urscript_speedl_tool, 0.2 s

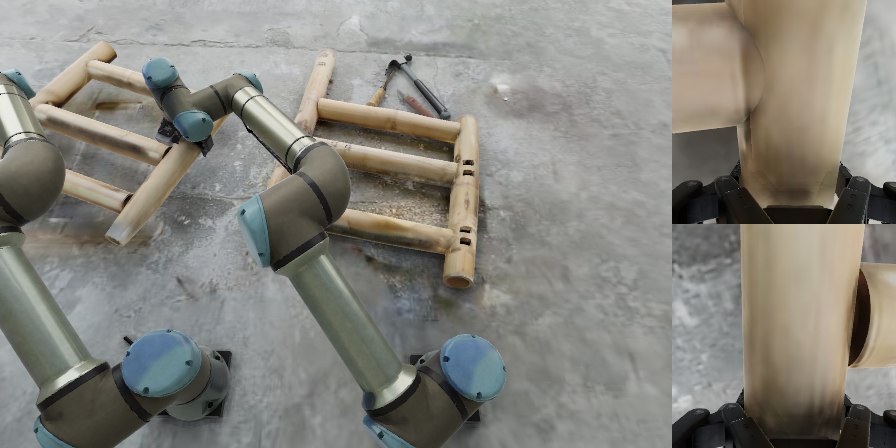R -400 899 808, -7 98 17, -93 -13 35, 71. L -934 895 843, 1 95 30, -90 -12 41, 76. Camera 952, 2 85 52, 100 -2 0

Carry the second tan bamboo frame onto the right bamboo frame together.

speedl(in_tool([-0.028, -0.044, -0.026, 0.00, 0.00, 0.00]), a=5) # right
rq_move(164) # right
speedl(in_tool([-0.034, -0.045, -0.019, 0.00, 0.00, 0.00]), a=5) # left
rq_move(150) # left
